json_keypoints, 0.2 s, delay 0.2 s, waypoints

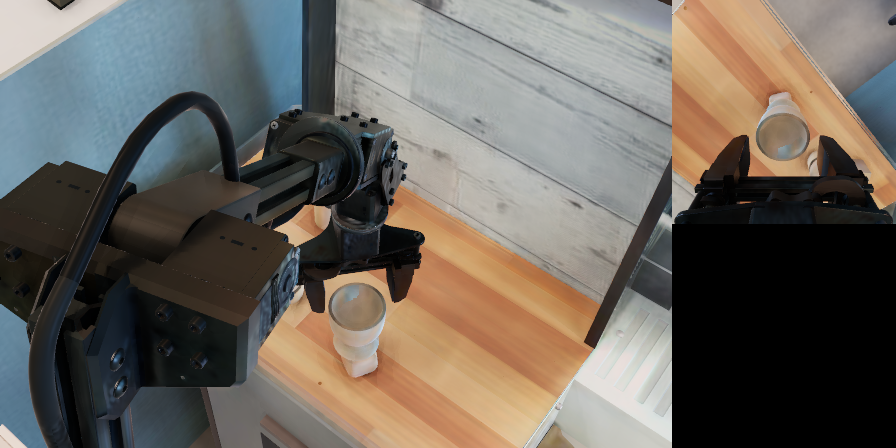R 293 96 109, 1 0 -100, -77 64 0, 55. Camera 4 -131 659, 47 40 -79, 65 -76 0
{"arm": {"points": [292.5, 95.8, 229.1, 322.0, 71.8, 109.2, 264.4, 120.0, 108.9]}}

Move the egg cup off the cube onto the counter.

{"arm": {"points": [293.9, 93.3, 226.9, 323.0, 69.3, 106.8, 263.7, 116.8, 107.0]}}
